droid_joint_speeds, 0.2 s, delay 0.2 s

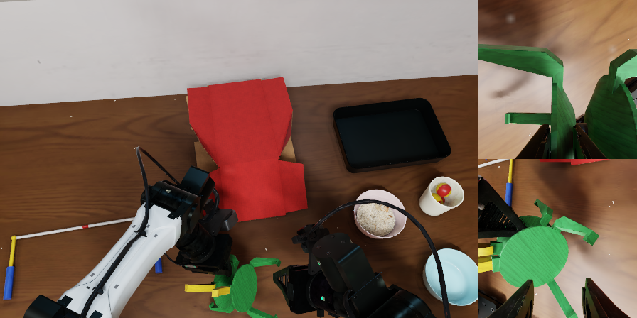R joints 32 53 48 -48 -13 33, 198 -83 191, 39 50 -77, 15 -86 -48, 32. L joints -29 104 78 -70 33 -6, 233 25 121, -31 -43 -84, -25 -82 51, 15. Camera 69 3 896, 47 -3 -88, -8 -100 -1

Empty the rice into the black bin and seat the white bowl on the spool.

[-0.31, 0.40, 0.16, -0.09, 0.13, -0.08, 0.65, -0.01, -0.01, -0.01, 0.01, 0.00, -0.01, 1.00]
